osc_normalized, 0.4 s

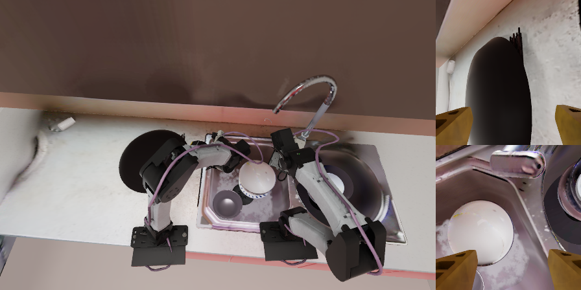R 219 -234 331, 42 -24 -87, -49 -87 0, 56. L 302 88 302, 63 58 -52, -4 -64 -77, 64. Camera -163 36 1095, 52 -3 -85, -4 -100 1

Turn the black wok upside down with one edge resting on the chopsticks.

[0.000, 0.000, 0.000, 0.000, 0.000, 0.000, -0.21, 0.003, -0.008, 0.106, -0.105, 0.001, -0.028, -0.49]
